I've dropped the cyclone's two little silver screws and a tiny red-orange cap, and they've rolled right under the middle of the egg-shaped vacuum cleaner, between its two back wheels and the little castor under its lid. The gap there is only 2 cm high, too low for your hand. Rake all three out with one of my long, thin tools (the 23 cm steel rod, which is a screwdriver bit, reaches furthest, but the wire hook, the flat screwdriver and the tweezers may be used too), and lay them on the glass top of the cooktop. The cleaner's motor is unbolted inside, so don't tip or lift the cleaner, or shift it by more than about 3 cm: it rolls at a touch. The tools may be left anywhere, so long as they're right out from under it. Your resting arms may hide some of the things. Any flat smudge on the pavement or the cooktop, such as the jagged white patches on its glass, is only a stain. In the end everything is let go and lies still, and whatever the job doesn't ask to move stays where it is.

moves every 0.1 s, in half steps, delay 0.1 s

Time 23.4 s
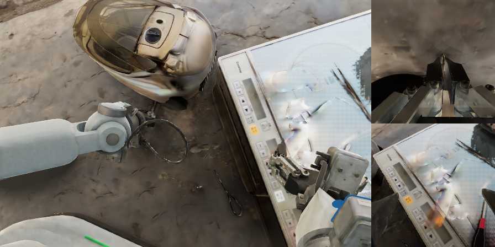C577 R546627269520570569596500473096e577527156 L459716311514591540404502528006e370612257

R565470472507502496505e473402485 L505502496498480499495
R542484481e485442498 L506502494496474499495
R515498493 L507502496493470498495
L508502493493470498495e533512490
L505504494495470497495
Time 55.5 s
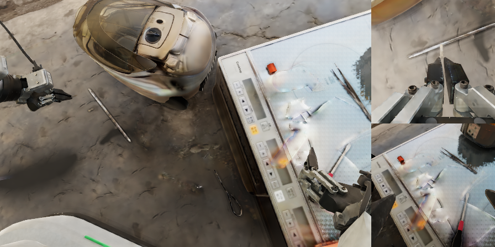C577 R555623265521567571596499472101e573512152 L411681312544588518534502406005e327544278

L553468448502492491497
L556468450502492491497
L559470455501492489497
L560470457499492490497
L564472464500494492497
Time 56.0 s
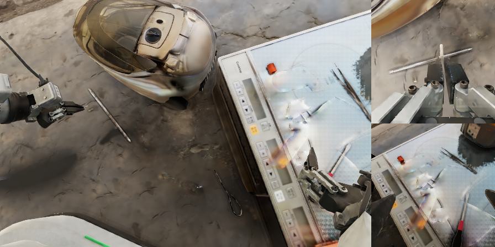C577 R555623265521567571596499472101e573512152 L423675302548584523541501409005e326544277

L570472468502496493497
L568474471502496493497
L570474475e517530516
L572476482499502496497e523534520
L576474487499504496497
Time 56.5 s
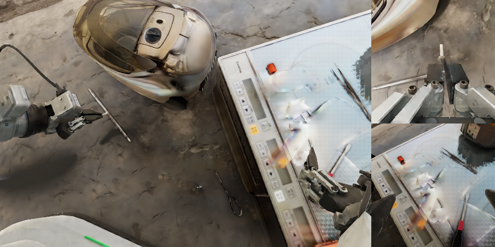C577 R555623265521567571596499472101e573512152 L439668296551582526545501411005e330549281

L574478494
L578478501501504498497
L576478504
L574482509
L575484513501504498497
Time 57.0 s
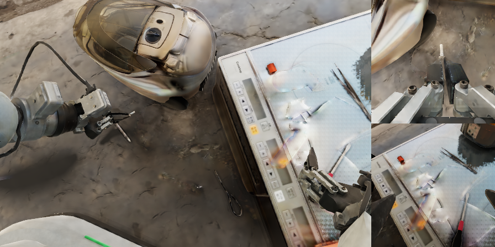C577 R555623265521567571596499472101e573512152 L457664295553582524542499409005e339557289

L574484517
L569486521
L573486520502502499497e552532526
L573486520e551528524
L573486520
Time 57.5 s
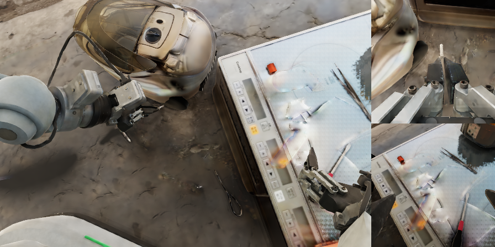C577 R555623265521567571596499472101e573512152 L475660298554581523540500408005e352563297

L572488518502502499497
L572486522
L570488523501502498497
L573490522
L572492522e570496531
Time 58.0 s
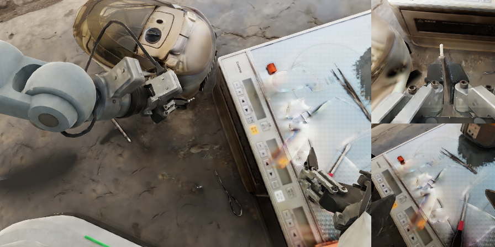C577 R555623265521567571596499472101e573512152 L492657301555580522538499407005e366568303

L572494522502502499497e574490532
L571496527
L570502523502502499497
L572504522
L570506525500502500497e572492516
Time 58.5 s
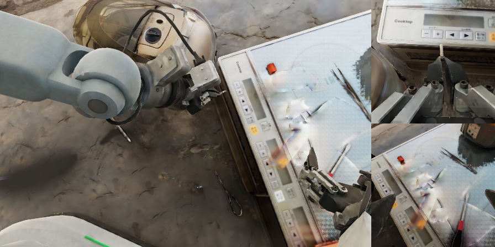C577 R555623265521567571596499472101e573512152 L510656304557580521536500407005e383569308

L570508525e574486515
L569510529504502499497
L569516527
L566518526
L567520528500500500497
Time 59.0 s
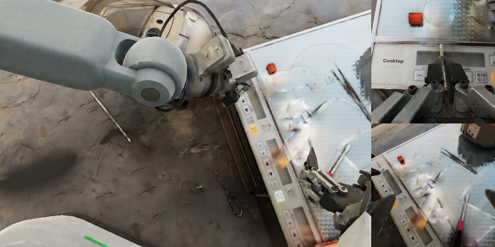C577 R555623265521567571596499472101e573512152 L529659309558579520533500406005e402569310

L566522526e572494497
L563524529502500499497e569494494
L547526525
L529532520
L512530511
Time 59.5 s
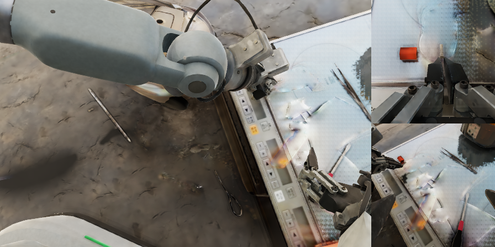C577 R555623265521567571596499472101e573512152 L542664313559579520532499405005e415569308

L503522503
L501512504500500500514
L502506501500502500512
L502502501500500500509
hold
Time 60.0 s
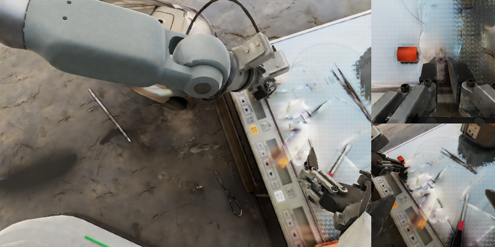C577 R555623265521567571596499472101e573512152 L543668314558579519532499405015e416570307

hold
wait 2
L498450499
L495404497
L502418499
L505466496
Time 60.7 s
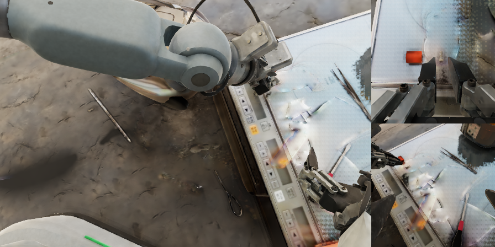C577 R555623265521567571596499472101e573512152 L543658314558579520533500406015e415567309

L496500495
L496502499
L496502499
L496502499
hold
hold
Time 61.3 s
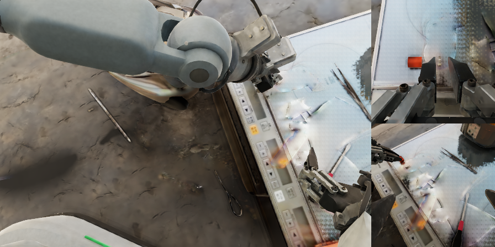C577 R555623265521567571596499472101e573512152 L543655313558579520532500405015e413566310

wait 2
L470498492
L443496484
L431496479501498502500
L435494472
L434492470498498499500e447480510
L434494474e448478507
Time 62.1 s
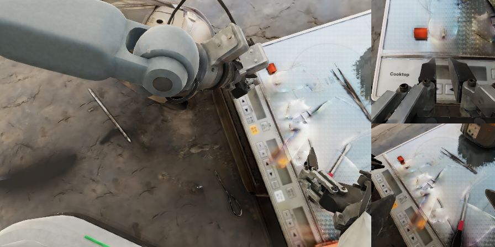C577 R555623265521567571596499472101e573512152 L528655310557579521534500406015e402565312

L433494479501498502500
L433496479
L435498478
L433502480500498500500
L431504479
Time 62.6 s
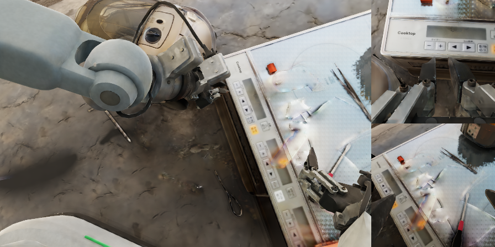C577 R555623265521567571596499472101e573512152 L511655306556580522537500407015e387561312

L432506477498498501500
L432510481
L432510483498498501500
L432512481
L433512480500498500500
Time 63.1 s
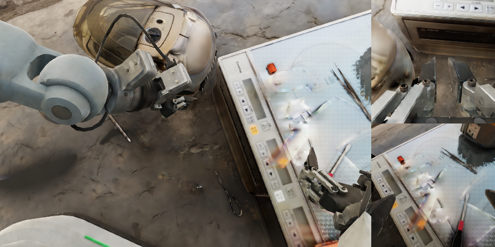C577 R555623265521567571596499472101e573512152 L493657303554581523539500408015e372559309

L432514481
L432514481498498501500
L432514483
L431514485498496501500
L431516485e439496464
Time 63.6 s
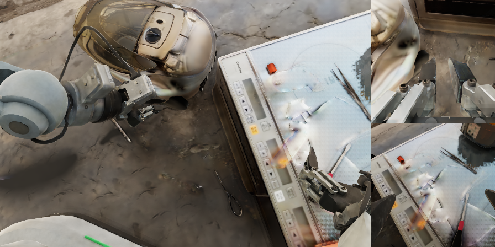C577 R555623265521567571596499472101e573512152 L476660300554581524541500409015e358557303

L433516487e440496462
L432520489498498501500
L433520493498496501500
L434524495499496502505
L433526499499496502505
